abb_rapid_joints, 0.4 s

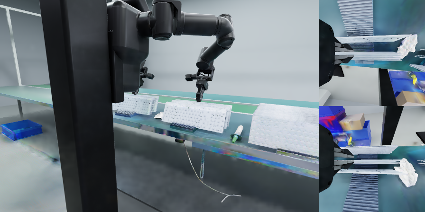R joints -92 -49 113 -98 -23 46 84, 359 -272 141, -52 1 -85, 85 -3 -52, 10. L joints -92 48 -113 -96 25 48 -83, 375 258 140, -50 -4 -87, -87 -7 50, 10. Camera -649 -621 321, 83 52 -21, 54 -84 0
T_ROB_R: MoveAbsJ [-92.0,-49.2,113.5,-98.5,-23.2,45.9,84.0], vmax, fine, tool0;
T_ROB_R: g_MoveTo 10.0;
T_ROB_L: MoveAbsJ [-92.5,47.5,-112.9,-95.6,24.8,47.9,-82.8], vmax, fine, tool0;
T_ROB_L: g_MoveTo 9.9;

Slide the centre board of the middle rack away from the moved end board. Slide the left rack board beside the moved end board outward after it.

T_ROB_R: MoveAbsJ [-91.7,-49.1,113.7,-97.7,-23.5,45.2,84.9], vmax, fine, tool0;
T_ROB_R: g_MoveTo 9.2;
T_ROB_L: MoveAbsJ [-92.3,47.3,-113.3,-95.0,25.1,47.4,-83.7], vmax, fine, tool0;
T_ROB_L: g_MoveTo 10.1;
